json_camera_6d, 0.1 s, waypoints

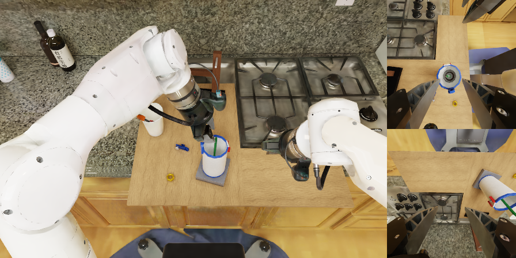R 239 46 728, 4 16 99, -100 1 4, 59. L 48 13 747, 41 55 72, -2 80 -60, 46. Camera 877, -3 -57 -82
{"right": {"position": [0.239, 0.046, 0.728], "rotation": [0.002, 0.987, -0.162, -0.999, 0.008, 0.037], "gripper": 0.059}, "left": {"position": [0.048, 0.013, 0.747], "rotation": [0.911, -0.229, -0.343, -0.024, 0.801, -0.599], "gripper": 0.046}}

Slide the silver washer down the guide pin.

{"right": {"position": [0.239, 0.046, 0.728], "rotation": [0.004, 0.987, -0.160, -0.999, 0.010, 0.037], "gripper": 0.060}, "left": {"position": [0.035, -0.002, 0.732], "rotation": [0.897, -0.243, -0.370, -0.024, 0.808, -0.589], "gripper": 0.041}}
